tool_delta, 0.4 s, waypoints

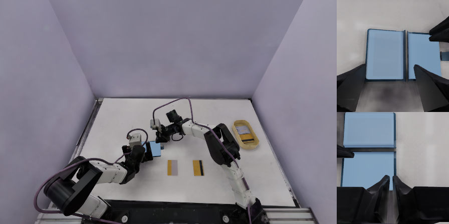R -77 836 516, -83 55 -6, -7 0 100, 5. L -162 831 437, -2 51 86, 99 -11 9, 91. Camera 857, -1 75 66, 100 1 0

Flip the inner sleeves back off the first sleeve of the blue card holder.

R494502502500499500499 L504506497497500499500
